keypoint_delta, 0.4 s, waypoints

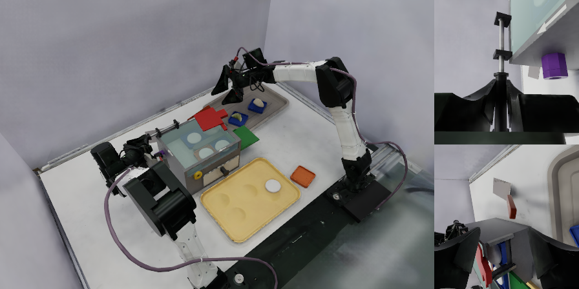R 9 750 899, -86 49 13, 51 82 26, 78. L -242 727 643, 49 14 86, 18 95 -26, 18. Camera 903, 0 76 65, 100 0 0

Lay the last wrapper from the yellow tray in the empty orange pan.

R531452451510533445519519485 L500500500497483505503517495
